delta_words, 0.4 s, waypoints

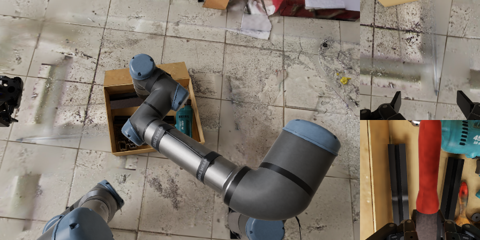R -73 957 328, -1 100 0, 12 0 -99, 34. L -492 807 242, 0 100 0, 1 0 -100, 87. Camera 1069, 6 97 25, 100 -6 0

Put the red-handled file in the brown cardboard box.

R right 1 down 36 tipaway 0 close 34 L right 0 open 1
